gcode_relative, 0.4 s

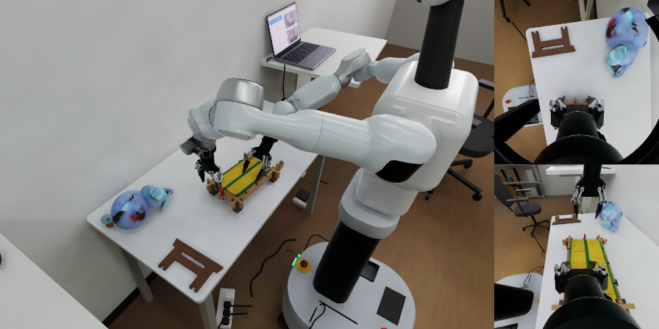R 486 41 83, 11 69 -71, 99 -15 0, 72. L 552 215 138, 0 0 -100, 99 -15 0, 73. Camera -2 800 962, 41 -62 -67, -84 -55 0

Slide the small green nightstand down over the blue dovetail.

T1 G91 G1 X-0.6 Y-6.4 Z10.7 A0.0 B0.0 C0.0 S79.6
T2 G91 G1 X-6.1 Y-6.9 Z3.6 A-0.9 B-2.4 C-1.8 S73.9
